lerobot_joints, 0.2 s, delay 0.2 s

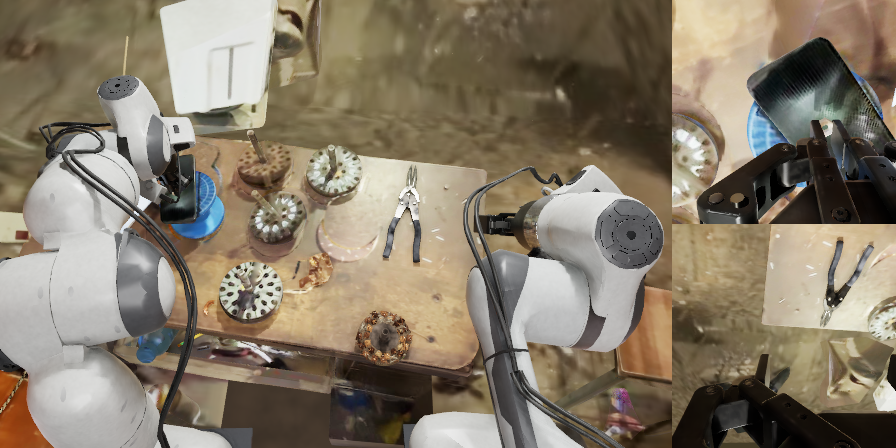R joints -5 -63 -8 -160 -2 126 -8, 347 -321 403, 48 1 -88, 3 100 4, 88. L joints -8 14 16 -119 -5 133 39, 577 339 161, 0 2 -100, 50 87 2, 12. Camera -34 -38 1170, 45 1 -89, -2 -100 -2
{"right_j1.pos": -4.9, "right_j2.pos": -63.0, "right_j3.pos": -7.5, "right_j4.pos": -159.6, "right_j5.pos": -2.2, "right_j6.pos": 125.6, "right_j7.pos": -8.0, "right_grip.pos": 100, "left_j1.pos": -7.9, "left_j2.pos": 14.2, "left_j3.pos": 15.9, "left_j4.pos": -119.3, "left_j5.pos": -4.6, "left_j6.pos": 133.1, "left_j7.pos": 38.9, "left_grip.pos": 14}

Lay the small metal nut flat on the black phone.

{"right_j1.pos": -4.9, "right_j2.pos": -63.0, "right_j3.pos": -7.5, "right_j4.pos": -159.6, "right_j5.pos": -2.2, "right_j6.pos": 125.6, "right_j7.pos": -8.0, "right_grip.pos": 100, "left_j1.pos": -6.6, "left_j2.pos": 17.4, "left_j3.pos": 15.3, "left_j4.pos": -117.3, "left_j5.pos": -7.6, "left_j6.pos": 134.0, "left_j7.pos": 42.5, "left_grip.pos": 0}
